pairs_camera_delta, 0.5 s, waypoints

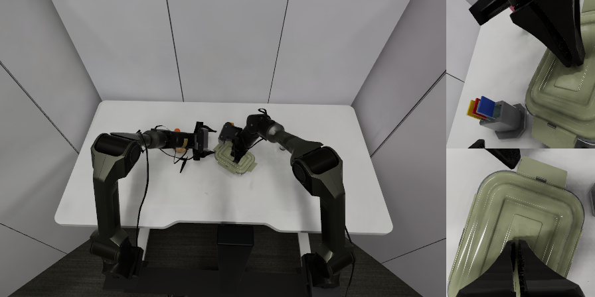R 42 19 996, -31 44 84, 29 -80 53, 0. L -39 -26 1026, 76 2 65, -10 99 8, 71. Camera 910, 0 -56 -83

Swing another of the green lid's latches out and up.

R: position x=+1 y=+7 z=+2 rotation rx=-1.2 ry=+0.6 rz=-0.9 | L: position x=-6 y=-6 z=-2 rotation rx=+0.5 ry=+0.2 rz=-0.5 grip=-1
